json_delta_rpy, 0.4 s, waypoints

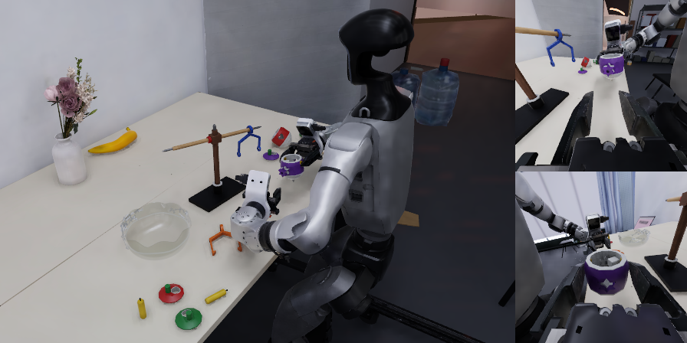R 202 -20 121, 5 100 -1, 98 -5 -18, 60. L 197 97 107, 20 -98 -7, -98 -20 2, 36. Camera -264 889 718, 46 -72 -52, -84 -54 0

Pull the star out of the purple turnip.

{"right": {"position": {"x": -0.6, "y": -3.8, "z": 8.2}, "rotation": {"roll": 0.4, "pitch": -4.7, "yaw": 3.3}, "grip": 0.52}, "left": {"position": {"x": -2.5, "y": -24.2, "z": 9.8}, "rotation": {"roll": -2.9, "pitch": -1.0, "yaw": -5.6}, "grip": 0.43}}
